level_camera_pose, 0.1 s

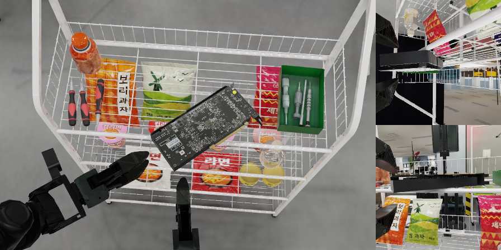R -12 1057 248, -7 18 98, -2 98 -18, 53. L -95 1049 308, 85 12 52, 9 -99 7, 51. Camera 1090, 0 94 35, 100 0 0
R497764312493518598498598482053 L476762327585512552509401507051

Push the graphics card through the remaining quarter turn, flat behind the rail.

R498763313490523597500597477050 L474759322585511552509401506054
